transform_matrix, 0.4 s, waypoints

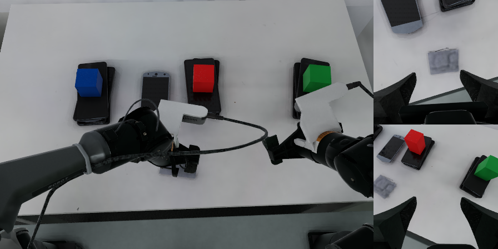R 224 -203 119, 53 20 -82, 36 -93 1, 93. L 194 45 66, 11 -7 -99, -23 -97 5, 94. Camera -13 11 728, 40 -2 -92, -2 -100 1
right matrix: 0.765 0.362 0.534 0.224 0.302 -0.932 0.199 -0.203 0.569 0.009 -0.822 0.119; gripper: 0.093
left matrix: 0.968 -0.225 0.110 0.194 -0.218 -0.973 -0.072 0.045 0.123 0.046 -0.991 0.066; gripper: 0.094

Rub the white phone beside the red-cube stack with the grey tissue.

right matrix: 0.765 0.366 0.529 0.229 0.303 -0.930 0.206 -0.199 0.568 0.002 -0.823 0.116; gripper: 0.094
left matrix: 0.977 -0.188 0.101 0.197 -0.187 -0.982 -0.026 0.029 0.104 0.006 -0.995 0.072
